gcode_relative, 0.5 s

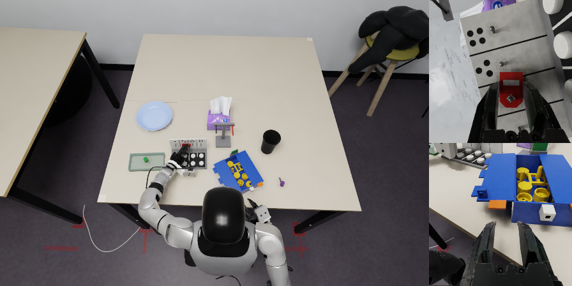R 164 -104 56, 83 48 -29, 50 -86 1, 26. L 419 168 64, 89 -43 -14, -3 26 -96, 25. Camera -117 40 1077, 48 0 -87, 2 -100 1

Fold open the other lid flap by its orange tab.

T1 G91 G1 X19.9 Y-55.2 Z-7.3 A-0.2 B0.2 C-2.6 S17.4
T2 G91 G1 X0.0 Y0.0 Z0.0 A0.0 B0.0 C0.0 S0.0
